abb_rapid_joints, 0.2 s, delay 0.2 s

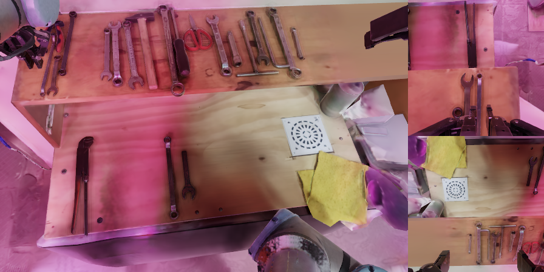R joints 44 -126 111 -94 -69 -40, 375 -372 583, 48 1 -87, 2 100 3, 88. L joints 76 -75 94 -108 -90 -10, 593 300 347, 0 0 -100, 6 100 0, 15. Camera 71 1 902, 45 -13 -88, -14 -99 7
T_ROB_R: MoveAbsJ [43.9,-126.4,110.5,-94.1,-69.3,-40.2], vmax, fine, tool0;
T_ROB_R: g_MoveTo 87.6;
T_ROB_L: MoveAbsJ [76.1,-75.0,94.2,-108.4,-89.7,-9.9], vmax, fine, tool0;
T_ROB_L: g_MoveTo 14.8;

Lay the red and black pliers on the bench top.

T_ROB_L: MoveAbsJ [76.3,-72.2,95.8,-112.7,-89.7,-9.8], vmax, fine, tool0;
T_ROB_L: g_MoveTo 15.2;
